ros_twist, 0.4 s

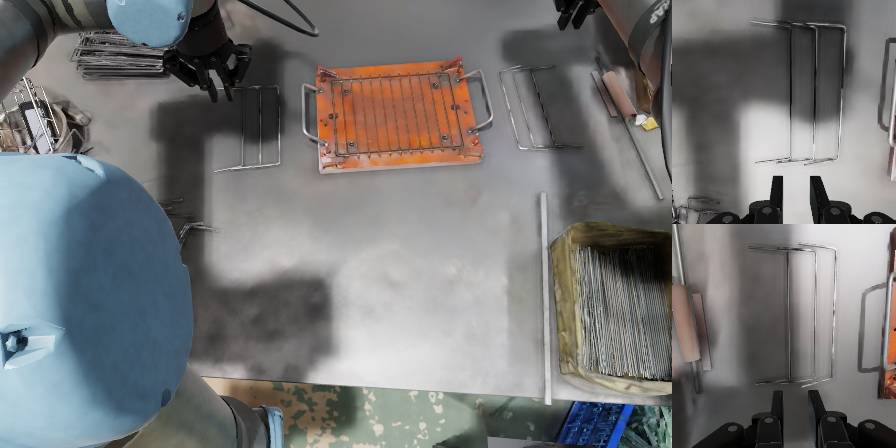R 753 -332 165, 0 0 -100, -15 99 0, 21. L 561 253 165, -1 0 -100, 16 -99 0, 22. Camera 78 4 750, 40 6 -91, 8 -100 -3

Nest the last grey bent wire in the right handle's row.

finished: true
